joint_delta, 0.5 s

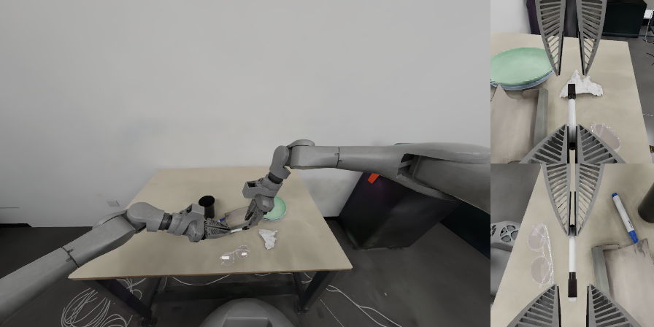R joints 32 -44 -96 -110 31 -42 54, 441 3 128, -10 37 -93, 97 26 0, 31. L joints 60 60 12 -110 -28 10 -53, 415 97 97, 21 -82 -54, -97 -25 0, 7. Base. Camera 49 24 676, 85 0 -53, 1 -100 1

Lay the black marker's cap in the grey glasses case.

R491514495509501498486502 L500500500500500500500493 B500500500
